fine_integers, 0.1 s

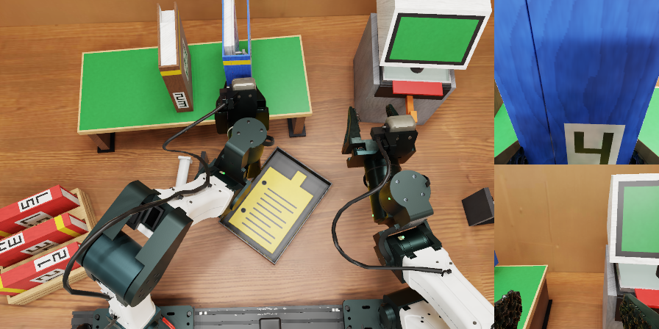R 343 -193 256, 100 5 0, 5 -100 0, 66. L 446 39 187, 99 3 -14, 3 -100 1, 48. Camera 16 22 931, 34 1 -94, -3 -100 -2
34339,-19316,25577,-21978,-476,-21971,6599,44607,3948,18739,-23597,-469,-20532,4844

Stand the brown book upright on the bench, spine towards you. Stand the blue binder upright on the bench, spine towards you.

34428,-19326,25395,-22133,-592,-21927,6604,44351,4380,16933,-23786,-362,-19953,608
